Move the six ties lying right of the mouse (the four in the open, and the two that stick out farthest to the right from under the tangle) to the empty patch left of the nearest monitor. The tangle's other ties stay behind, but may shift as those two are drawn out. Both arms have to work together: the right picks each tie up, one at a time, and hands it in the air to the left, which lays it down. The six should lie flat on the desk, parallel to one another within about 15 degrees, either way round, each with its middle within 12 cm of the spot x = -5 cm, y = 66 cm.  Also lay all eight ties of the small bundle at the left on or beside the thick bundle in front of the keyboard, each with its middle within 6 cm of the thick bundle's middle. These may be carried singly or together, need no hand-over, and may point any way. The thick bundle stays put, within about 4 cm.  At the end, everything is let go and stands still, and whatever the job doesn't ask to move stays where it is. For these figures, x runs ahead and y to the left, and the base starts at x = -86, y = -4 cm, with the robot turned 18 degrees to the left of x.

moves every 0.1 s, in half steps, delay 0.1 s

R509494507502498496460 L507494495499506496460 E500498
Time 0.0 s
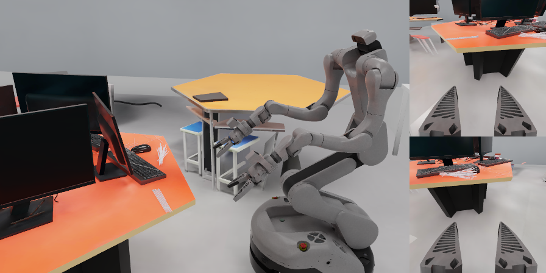C520 R517714764424564490488501599118e665658771 L533717646424564489485500599119e681658655 E500530

R521486513503494492460 L511484489495512493460
R526482515505492491460 L512476485493516491460
R526480515505492491460 L514478484493516491474
R528474516505490489460 L517472478491520489484
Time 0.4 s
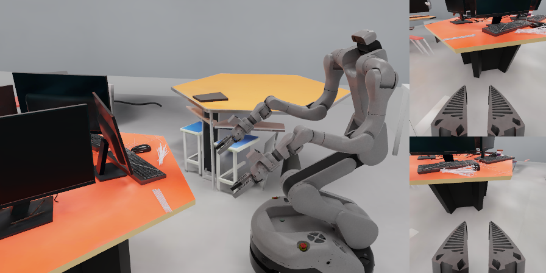C520 R522712767428568490485499599053e665658774 L536714644427568493494504600057e680656649 E500530

R532472518505488489476 L523466479490526487500
R532470522505490489490 L524460471488526486500
R534470522506490487500 L524460469488526484500
R537468525506488487500 L524460467488526484500
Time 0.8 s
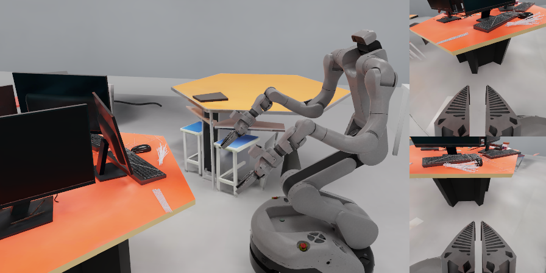C520 R529708771435575487478498597016e661658783 L541709641434575501513510599047e677649634 E500530

R520480521507494491500 L512472471491514493500
R528478534512494487500e454452645 L511472473491514493500
R541472545512490483500e451438647 L522470485492524487500
R546464554514490482500e452426645 L524458467488526486500
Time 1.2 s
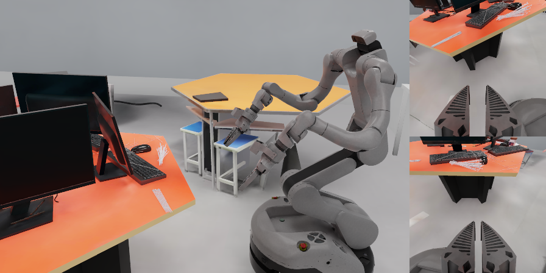C520 R535705770441579483471498596016e656652802 L546703637442581507531514594047e673636620 E500530

R547458560514488482500e453418633 L523458461488526486500
R544456564514488482500e457414618 L523458463488526484500
R536458565514490486500e464416596 L521456460488526486500
R523460557513492490500 L517452460487524488500
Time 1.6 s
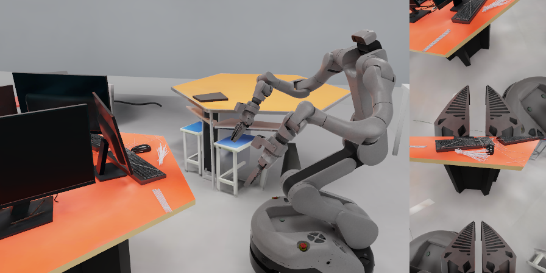C520 R545698778453587484462496592016e649640821 L553697632454588511550516585047e670618609 E500530

R525468539509492489500 L519454462488524486500
R528468536509492489500 L519452464488526486500
R528466538509492489500e481422554 L513446459487526488500
R526464537509490489500e482416550 L511446457487524490500
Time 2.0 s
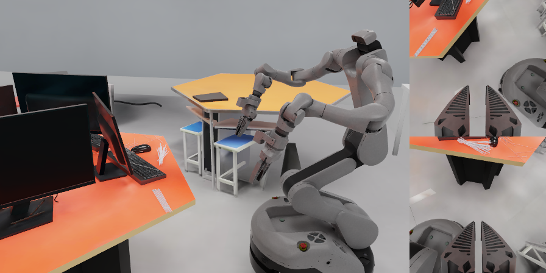C520 R554694783464592486455495589016e645627832 L559691628467594512568515572047e666602603 E500530

R520458537507492491500 L513446459487524490500
R520456533507492491500 L515450464487526488500e485426492
R529462530507490489500e486416533 L514450466489526489500e482428496
R520452531507490491500 L506436465491526491500
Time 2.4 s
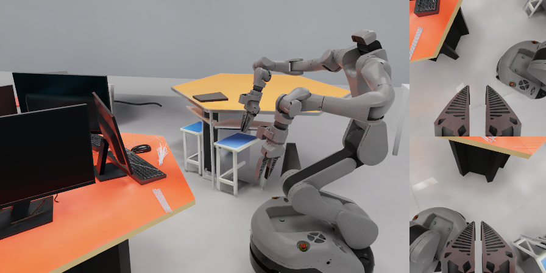C520 R563691789475596489447496585016e642612840 L565684622480597510582511556047e662588602 E500530

R510444530505492495500 L508444465489526489500
R511442526505492495500 L514452469487526488500
R513446528507490493500 L502430470491524493500
R501434524504490497500 L494426471493524495500
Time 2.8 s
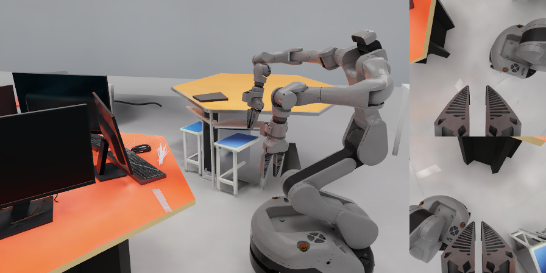C520 R572687794486599492442499581016e641597844 L573680616495600505592503539047e659575603 E500530

R501430522504490497500 L487430476492520499500
R502430520504490497500e494404501 L483440488494516499500
R496434516504490499500e494416499 L495456491494516497500
R486438512504492500500e494430497 L497460492494516497500
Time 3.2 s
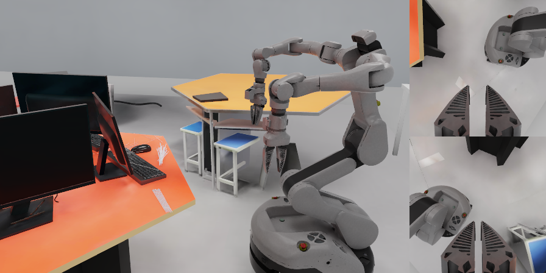C520 R579682799496600495436501577016e640583844 L574672612500600500596500527047e656562606 E500530

R483446508502494502500 L494472497498508500500
R499464510502494498500 L490480501
R503480508 L496494503e493480511
R492486503 Le491482511
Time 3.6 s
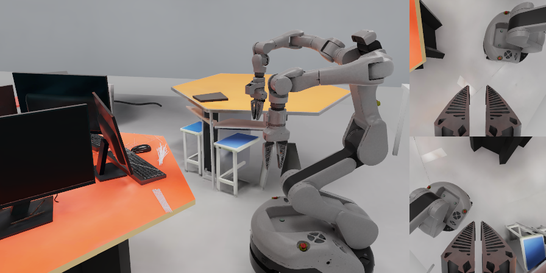C520 R579675800497600496433501575016e640575844 L575670611501600500597499524047e655557607 E500530

R498496502 L488486501
L494494503
L504504497
hold
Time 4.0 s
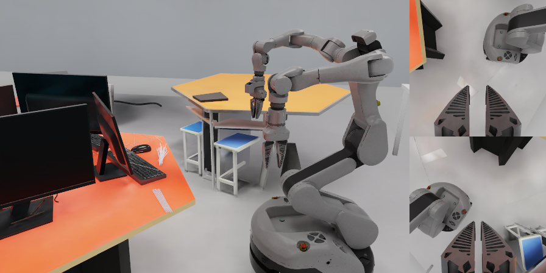C520 R578674801497600496433500574016e640574844 L574668612500600500597500524047e655555608 E500530

hold
hold
hold
hold
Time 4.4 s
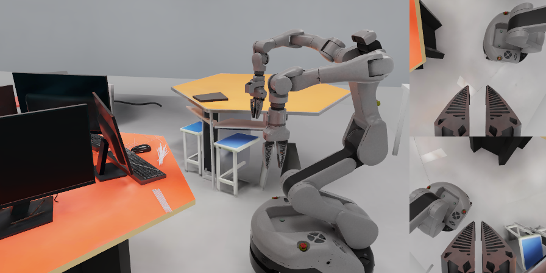C520 R578674801497600496433500574016e639574844 L574668611500600499597500524047e654555608 E500530

hold
B505499502
B510497502
B514496502
B518494503
B520493503
B521493503
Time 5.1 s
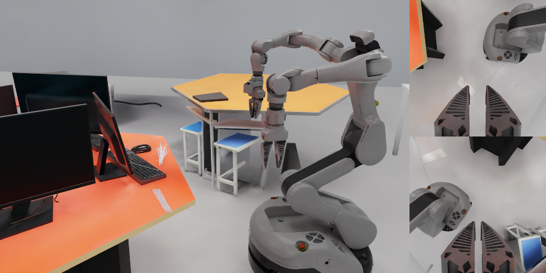C520 R575674801497600496433500574016e636574844 L571668611500600499597500524047e652555608 E500530

B521493503
B521493503
B521493503
B521492503
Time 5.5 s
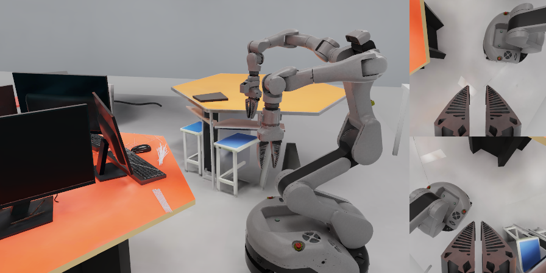C520 R570674801497600496433500574016e630574845 L567668611500600499597500525047e648555609 E500530

B521492503
B521492503
B521493503
B521493503
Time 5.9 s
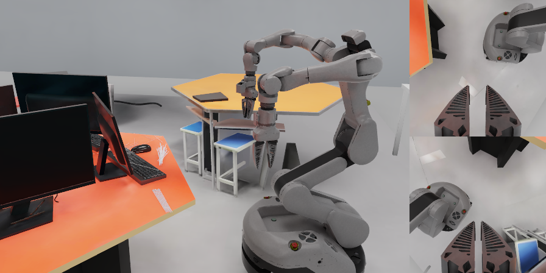C520 R564674801497600496432500573016e625574845 L563668612500600499597500525047e644555610 E500530

B521493503
B521493503
B521492503
B521492503
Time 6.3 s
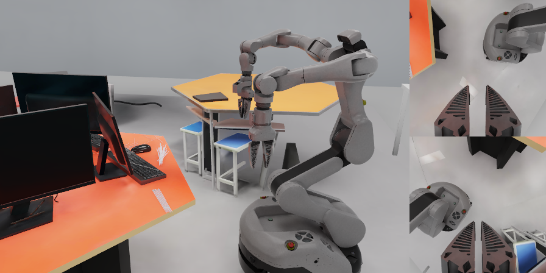C520 R559674801497600496432500573016e619574846 L559668612500600499597500526047e640555611 E500530

B521492503
B521492503
B521493503
B521493503
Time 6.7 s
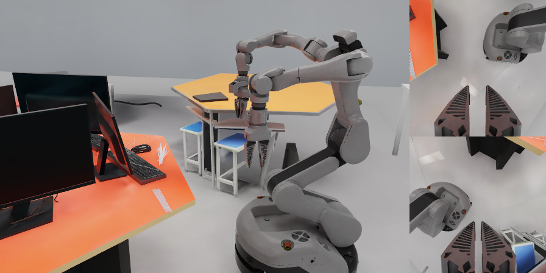C520 R554674802497600496431500573016e614574847 L555668612500600499596500526047e635555611 E500530

B521493503
B521493503
B521492503
B521492503
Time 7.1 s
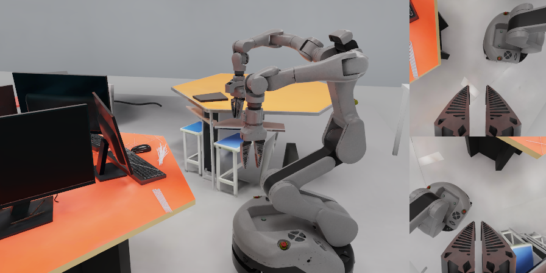C520 R549674802497600496431500572016e608574847 L550668612500600499596500527047e631555612 E500530

B521492503
B521492503
B521493503
B521493503
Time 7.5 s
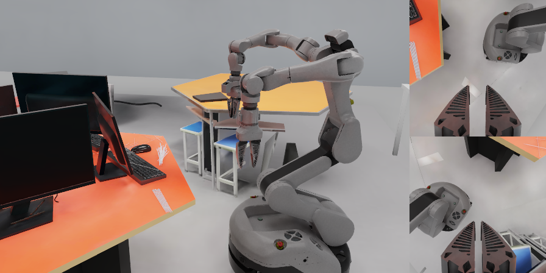C520 R543674802497600496430500572016e603574848 L546668613500600499596500528047e627555613 E500530

B521493504
B521493503
B521492503
B521492503
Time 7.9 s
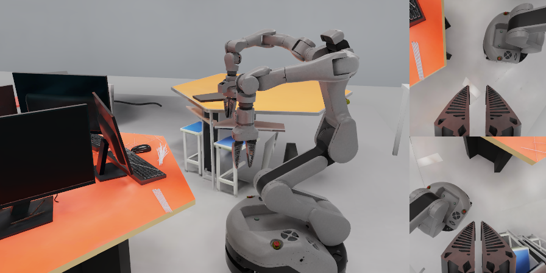C520 R539674802497600496430500571016e598574848 L543668613500600499596500528047e624555613 E500530

B521492503
B521492503
B521493503
B521493503
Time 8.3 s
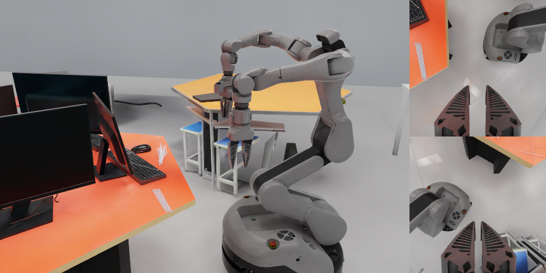C520 R534674802497600496430500571016e592574849 L539668613500600499596500529047e619555614 E500530

B521493503
B521492503
B521492503
B521492503
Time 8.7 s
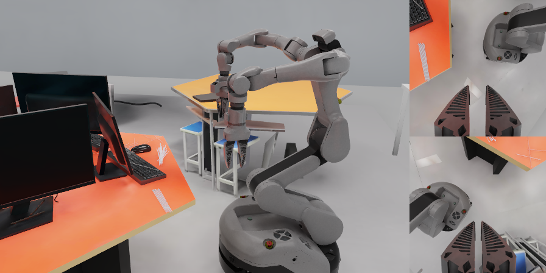C520 R528674802497600496429500571016e586574849 L534668613500600499596500529047e615555614 E500530

B521492503
B521493503
B521493503
B521493503
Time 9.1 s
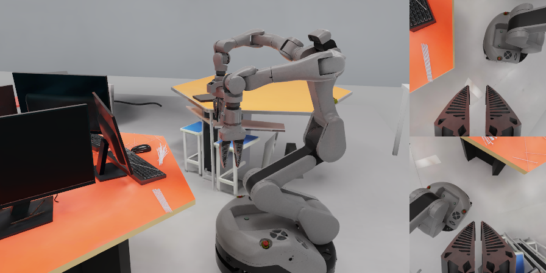C520 R522674802497600496429500570016e581574849 L530668613500600499595500530047e610555615 E500530

B521492503
B521492503
B521492503
B522492503
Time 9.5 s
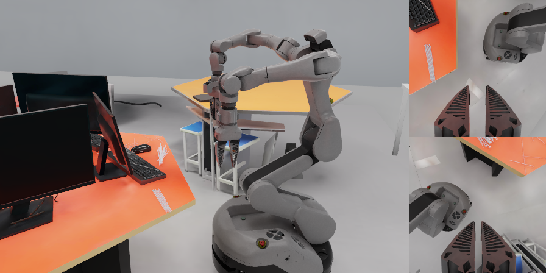C520 R517674802497600496428500570016e575574850 L526668613500600499595500530047e606555616 E500530

B522493503
B521493503
B521493503
B521492503
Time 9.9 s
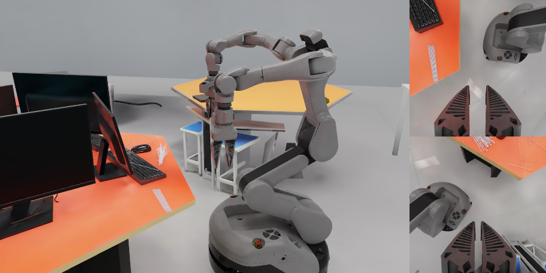C520 R512674802497600496428500569016e569574850 L521668613500600499595500531047e602555616 E500530

B521492503
B521492503
B521492503
B521492503
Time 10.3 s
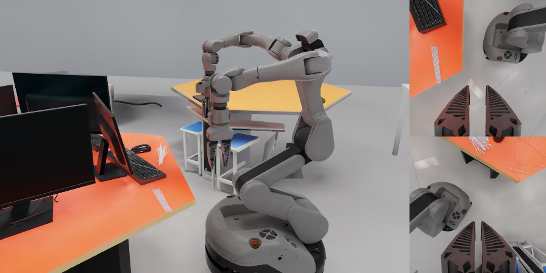C520 R507674802497600496428500569016e565574850 L518668613500600499595500531047e598555617 E500530

B521493504
B521493504
B521493503
B521492503
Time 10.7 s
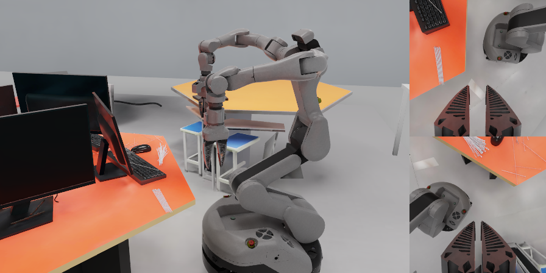C520 R501674802497600496427500568016e558574851 L513668613500600499595500532047e594555617 E500530

B521492503
B521492503
B521492503
B521492503
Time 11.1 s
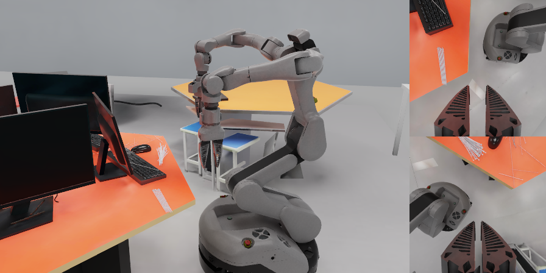C520 R496674802497600496427500568016e553574851 L509668613500600499595500533047e590555617 E500530

B521493503
B521493503
B521493503
B521492503
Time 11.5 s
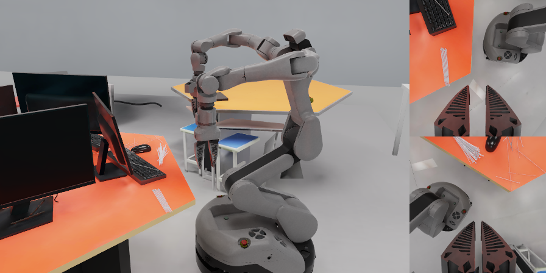C520 R491674802497600496426500568016e547574851 L505668613500600499594500533047e585555618 E500530

B521492503
B521492503
B521492503
B521492503
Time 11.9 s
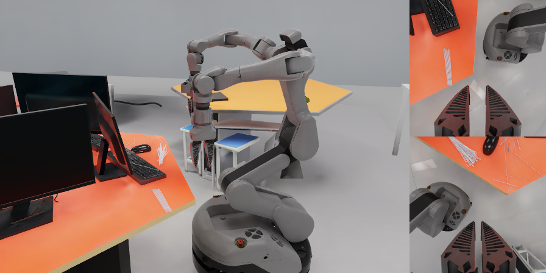C520 R486674802497600496426500567016e542574851 L501668613500600499594500534047e582555618 E500530

B521493503
B521493503
B521493503
B521492503
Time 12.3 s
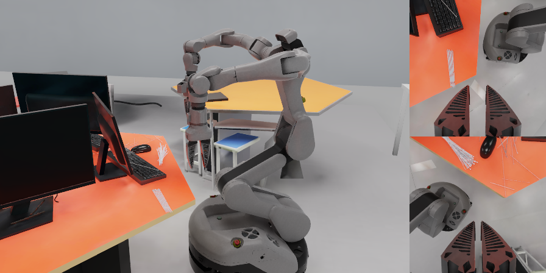C520 R480674801497600496425500567016e536574851 L496668613500600499594500534047e577555619 E500530

B521492503
B521492503
B521492503
B521492503
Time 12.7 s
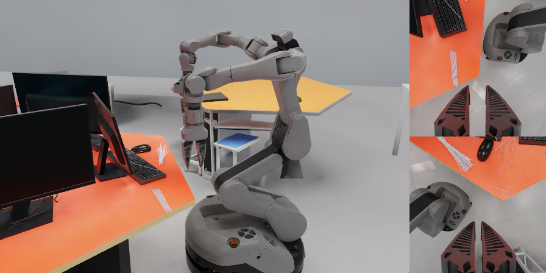C520 R475674801497600496425500566016e531574851 L493668613500600499594500535047e573555619 E500530

B521492503
B521493503
B521493503
B521493503
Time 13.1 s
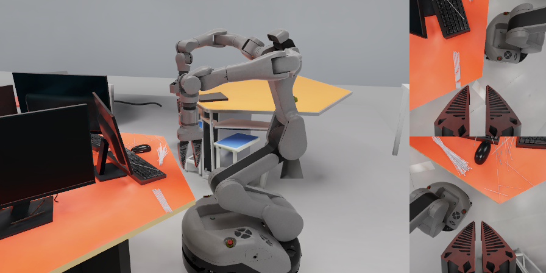C520 R469674801497600496425500566016e525574851 L488668612500600499594500535047e568555619 E500530

B520492503
B520492503
B521492503
B521492503
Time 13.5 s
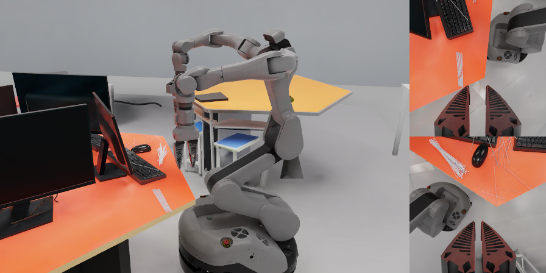C520 R464674801497600496424500565016e519574851 L484668612500600499593500536047e564555620 E500530

B521492503
B521492503
B521493503
B521493503
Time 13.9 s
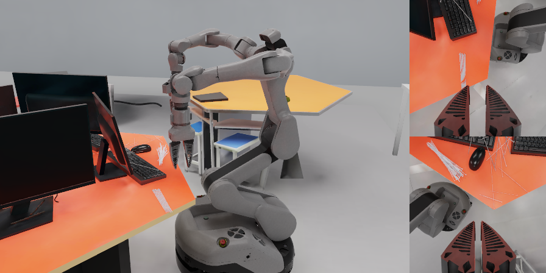C520 R459674800497600496424500565016e514574851 L480668612500600499593500537047e560555620 E500530

B521493503
B521492503
B521492503
B521492503
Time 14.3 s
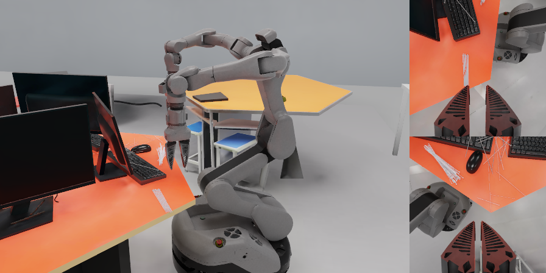C520 R454674800497600496424500564016e509574851 L476668612500600499593500537047e556555620 E500530

B521492503
B521492503
B521492503
B521493503
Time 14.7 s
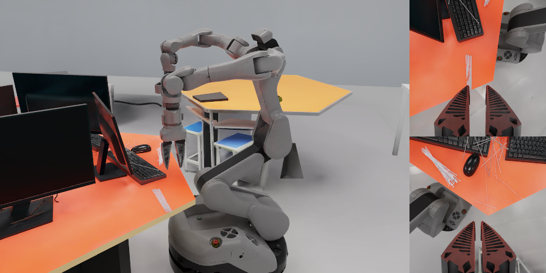C520 R448674800497600496423500564016e503574851 L471668612500600499593500538047e552555620 E500530

B521493503
B521493503
B520492503
B520492503
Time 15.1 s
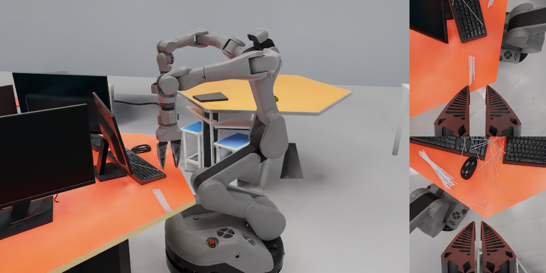C520 R443674799497600496423500564016e497574851 L467668611500600499592500538047e548555620 E500530

B516493502
B511495502
B507496501
hold
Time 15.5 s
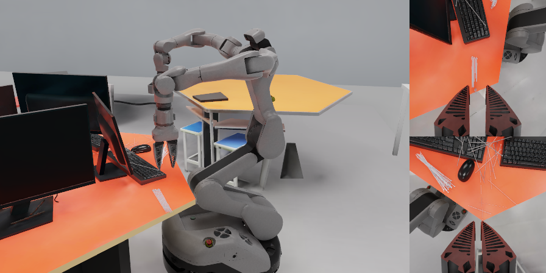C520 R439674799497600496423500563016e493574851 L464668611500600499592500538047e545555621 E500530

hold
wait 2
L496520501
L494540500
L493566504
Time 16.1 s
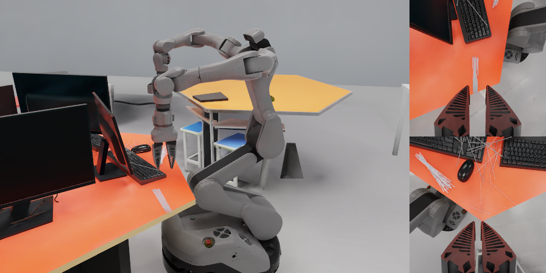C520 R439674799497600496423500563016e493574851 L463672611499600499592501539047e542556621 E500530

L491580504501502496500e456520515
L488588505e449524517
L482584503
L491584504
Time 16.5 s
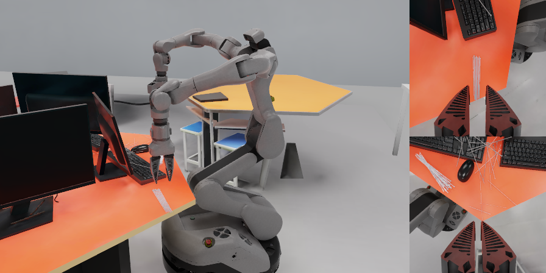C520 R439674799497600496423500563016e493574851 L460688611500600499593500538047e535561623 E500530

L495580505
L498560506
L500542506
L498530506
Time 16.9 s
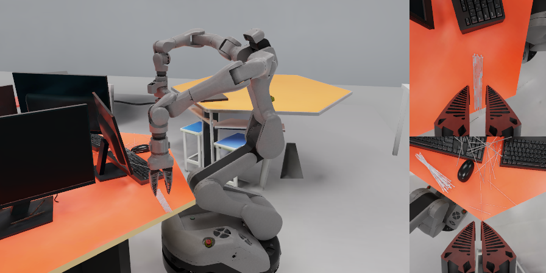C520 R439674799497600496423500563016e493574851 L459700611501600499593499538047e530567625 E500530

L499528504
L501516504
L501506504
L499502504
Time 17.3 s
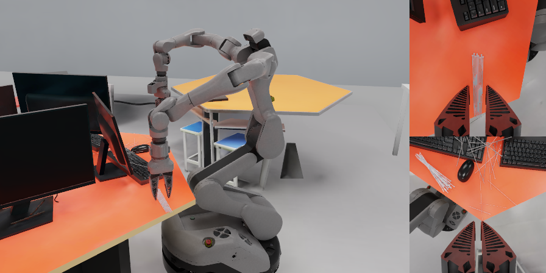C520 R439674799497600496423500563016e493574851 L459703611501600499593499538047e528569626 E500530

L499502504
L499502504
L499502504
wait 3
L499502502502500501493
L500504500500500500493
L501504498
L501504496
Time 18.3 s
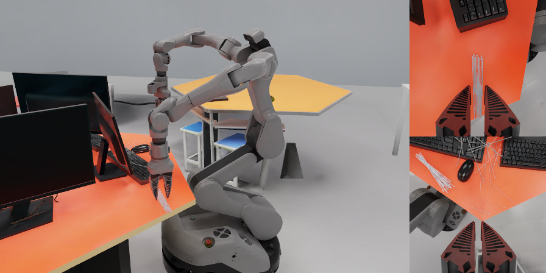C520 R439674799497600496423500563016e493574851 L459703612501600500593499538040e528570626 E500530

L502506499
L501506498
L501506498
L501504498
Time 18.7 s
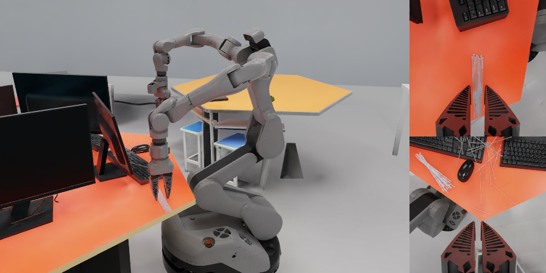C520 R439674799497600496423500563016e493574851 L459704612501600500593499538040e528570626 E500530

L501504498
L501504498
L501506498
L500506500e492494506
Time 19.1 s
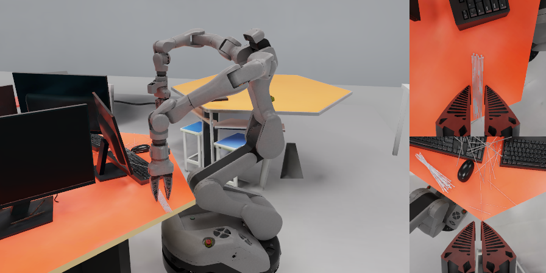C520 R439674799497600496423500563016e493574851 L459705611501600499593499538040e528570626 E500530

L500504500e492494506
L500500500
L500500500
hold
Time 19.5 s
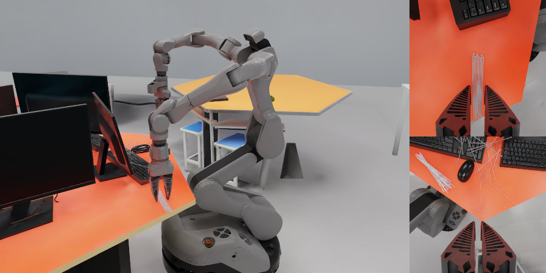C520 R439674799497600496422500563016e493574851 L459705611501600499593499538040e527570627 E500530

hold
hold
L500502500
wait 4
L500502500502500501483
L500502500502500501483
L501502496500498500494
hold
hold
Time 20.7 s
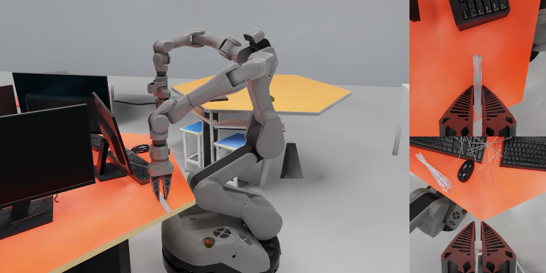C520 R439674799497600496422500563016e493574851 L459705612501600500593499538022e527570627 E500530

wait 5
L502502499500500500495
L502502501500500500495
L500502500
hold
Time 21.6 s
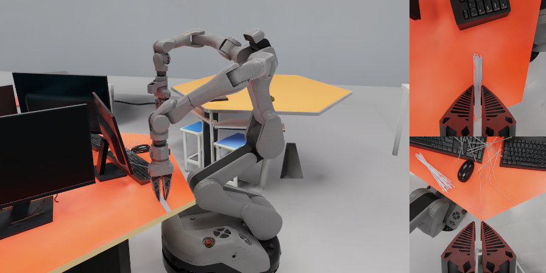C520 R439674799497600496422500563016e493574851 L459706611501600500592499538019e528569626 E500530

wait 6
R498504501500492500500 L500480500
R496506501500486500500 L500458500
R499508498498478499500 L501432517
R496512499496474499500e510484507 L505418533
R497514497496470499500e512474508 L509444576498506501500
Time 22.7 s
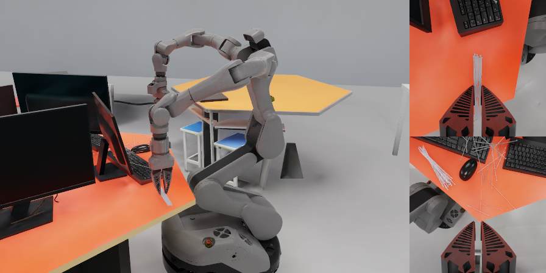C520 R440678801500600496415502552016e494574852 L460695616501600501592499539019e530564625 E500530

R474496490494464505500 L516474611498508501500
R480500490495462503500 L521490629500510500500
R487506494495462503500 L521492631500508500500
R487506496496462501500 L509492636499510502500
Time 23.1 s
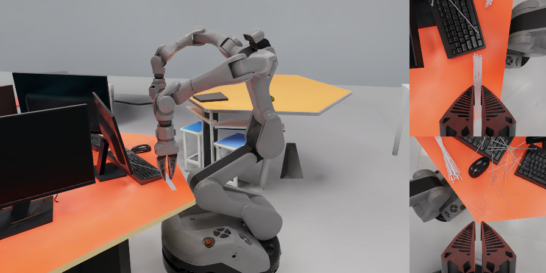C520 R436679801499600494404501528016e496570853 L464692640501600500594499535019e531559626 E500530

R487506494496462501500e504484501 L501494634500510500500
R485510500496462501500 L485496633501510498500
R484508499496460501500 L471498631498512499500
R485512502496460501500 L459500628498512499500e423524563
